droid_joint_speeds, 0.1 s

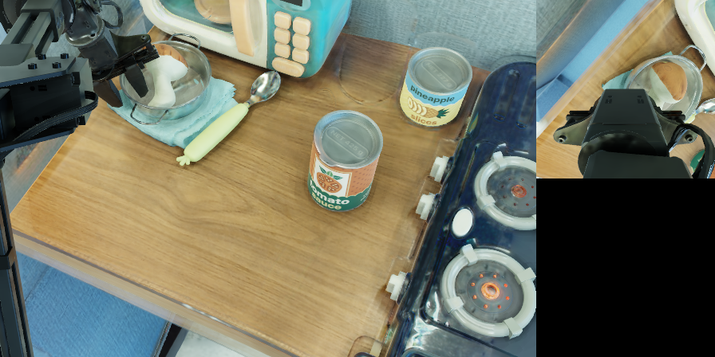R joints 34 34 -9 -16 61 -7, 367 208 33, 16 -16 -97, 73 -64 22, 20. Camera 33 -148 594, 46 25 -85, 48 -88 0

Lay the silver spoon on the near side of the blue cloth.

[0.00, -0.06, -0.03, 0.01, 0.10, 0.00, 0.59]
